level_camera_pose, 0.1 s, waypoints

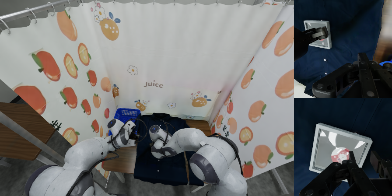R 89 1100 472, 13 99 7, -96 14 -25, 33. L -89 978 477, 42 90 12, -91 42 5, 0. Camera 1152, 0 71 70, 100 1 0
R522775368513599507404514475033 L478745369542590512409542505000

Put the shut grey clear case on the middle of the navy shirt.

R521775368505600502401505491033 L488755373543590512410542506000
